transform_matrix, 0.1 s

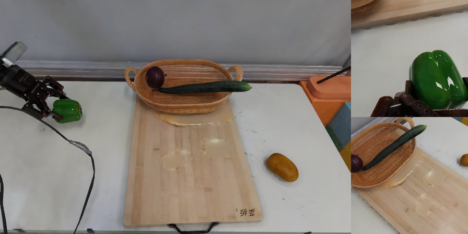R 448 322 97, 18 -66 -73, -96 -27 0, 72. Camera 97 -188 629, 63 24 -74, 36 -93 1
matrix: 0.191 -0.964 0.185 0.448 -0.707 -0.266 -0.656 0.322 0.681 -0.005 -0.732 0.097; gripper: 0.072

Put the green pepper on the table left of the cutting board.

matrix: 0.169 -0.973 0.159 0.445 -0.710 -0.232 -0.665 0.355 0.684 -0.001 -0.730 0.067; gripper: 0.031
